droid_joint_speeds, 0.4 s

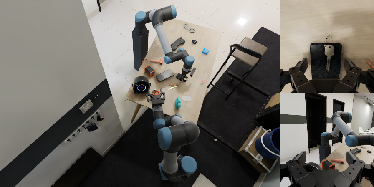R joints -35 -70 131 -241 -98 0, -101 -188 316, 13 99 -1, 99 -13 0, 85. L joints -205 -40 67 -116 -90 -36, 273 30 19, 0 0 -100, -68 -73 0, 78. Camera -354 -812 1562, 10 44 -89, 97 -22 -1

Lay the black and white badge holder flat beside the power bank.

[0.00, 0.00, 0.00, 0.00, 0.00, 0.00, 0.00, 0.00, -0.09, -0.07, 0.16, 0.00, 0.00, 0.09]
